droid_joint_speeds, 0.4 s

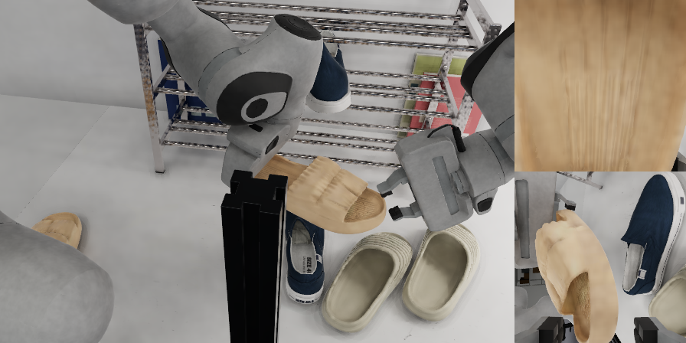R joints 17 -4 -13 -155 65 109 -16, 322 -123 211, -25 85 -47, 16 -44 -88, 52. L joints -16 -4 -14 -148 18 140 111, 381 103 195, 7 21 -97, -93 36 1, 76. Camera -225 4 704, 76 12 -64, 16 -99 0

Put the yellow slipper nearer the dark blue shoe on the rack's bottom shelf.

[0.03, 0.03, 0.04, 0.00, 0.07, 0.04, -0.03, 0.34, 0.00, 0.00, 0.00, 0.00, 0.00, -0.01, 0.00, 0.56]
